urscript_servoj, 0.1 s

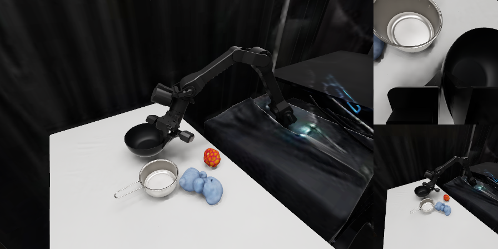R joints -23 124 91 -28 -18 -51, 495 -154 65, 54 11 -84, 48 -85 20, 2. Camera 680 342 523, -42 -71 -57, -85 52 -2
servoj([-0.4034, 2.1643, 1.5852, -0.4942, -0.3166, -0.8973])
rq_move(249)

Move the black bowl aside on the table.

servoj([-0.4002, 2.1732, 1.5409, -0.4286, -0.3050, -0.9062])
rq_move(255)
